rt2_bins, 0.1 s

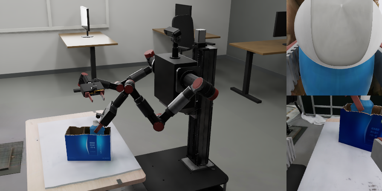R 540 -100 233, -8 95 -29, 100 8 0, 69. L 620 203 177, 57 -23 -79, -36 -93 1, 50. Base. Camera 955 1745 939, -35 -87 -34, -93 37 0

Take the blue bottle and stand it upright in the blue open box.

0 128 128 128 128 128 128 0 128 128 126 128 128 128 227 128 128 128
